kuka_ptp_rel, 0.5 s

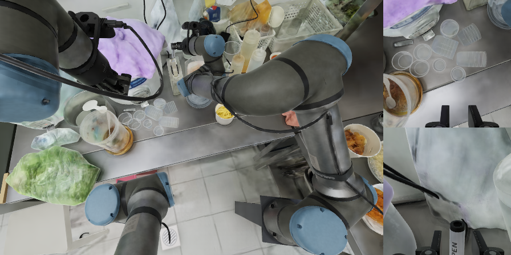R joints -50 -141 -81 10 99 23, 753 199 131, 57 65 -50, 51 -76 -40, 32. L joints -70 -54 -111 -97 88 21, 300 258 368, 17 0 -99, -2 -100 0, 21. Camera 51 2 753, 38 10 -92, 10 -99 -7

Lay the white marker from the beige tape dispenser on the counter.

R: PTP_REL {A1 0.24, A2 -1.60, A3 1.73, A4 -0.15, A5 -0.15, A6 0.39}
R: GRIP(31.6)
L: GRIP(20.7)
